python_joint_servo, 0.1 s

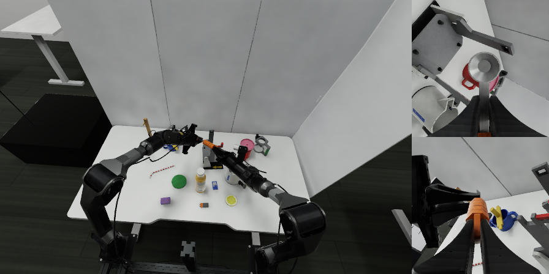R joints 22 91 -40 -37 -44 64, 373 -75 257, 70 70 -10, 49 -58 -66, 5. L joints -28 104 -83 -35 27 -60, 434 10 241, 52 -59 -62, 60 -26 75, 8. Camera -116 -43 938, 63 3 -77, 8 -100 3
right.servo_j([0.383, 1.592, -0.699, -0.648, -0.763, 1.122])
right.gripper.move(0.005)
left.servo_j([-0.491, 1.815, -1.457, -0.617, 0.473, -1.053])
left.gripper.move(0.008)

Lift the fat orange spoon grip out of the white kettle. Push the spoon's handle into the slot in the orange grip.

right.servo_j([0.385, 1.594, -0.699, -0.651, -0.760, 1.123])
right.gripper.move(0.000)
left.servo_j([-0.472, 1.821, -1.461, -0.650, 0.484, -1.006])
left.gripper.move(0.025)
